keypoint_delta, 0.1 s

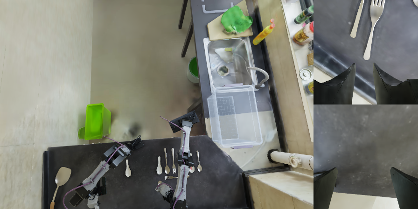R -385 1215 -313, 8 96 -27, -98 2 -22, 86. L 114 1257 -422, -17 98 -6, 60 15 79, 27. Camera 1348, 0 99 17, 100 0 0

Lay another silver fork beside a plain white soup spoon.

R500500500504500501496500499 L504501498489500497494499505
